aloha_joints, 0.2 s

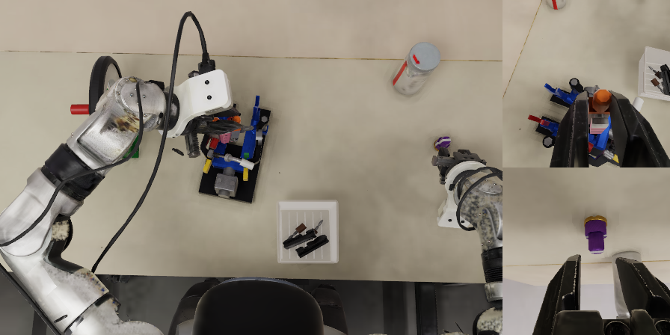R joints -31 -72 21 8 -96 -46 10, 339 -310 57, 65 -3 -76, 6 100 1, 27. L joints -91 65 -64 6 -62 39 -52, 327 43 195, 16 -73 -66, -98 -21 0, 12. Camera 72 8 938, 25 1 -97, 5 -100 0
[-1.582, 1.134, -1.118, 0.113, -1.090, 0.681, -0.906, 0.14, -0.540, -1.258, 0.367, 0.147, -1.673, -0.803, 0.182, 0.32]

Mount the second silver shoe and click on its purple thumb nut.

[-1.561, 1.133, -1.120, 0.110, -1.087, 0.660, -0.895, 0.00, -0.585, -1.225, 0.406, 0.203, -1.727, -0.804, 0.137, 0.33]
